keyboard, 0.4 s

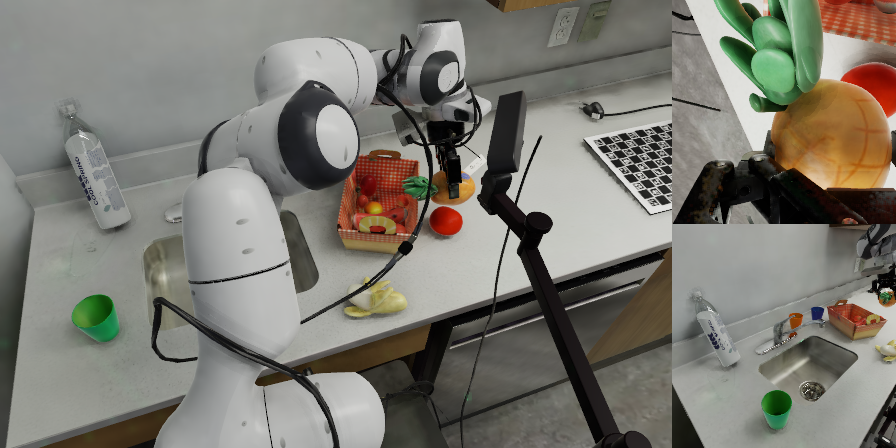R 245 711 764, 18 95 -26, -1 27 96, 81. Camera 881, 0 73 68, 100 0 0

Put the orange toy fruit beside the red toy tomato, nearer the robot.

> d60 f52 s33 k5 e3 l2 x41
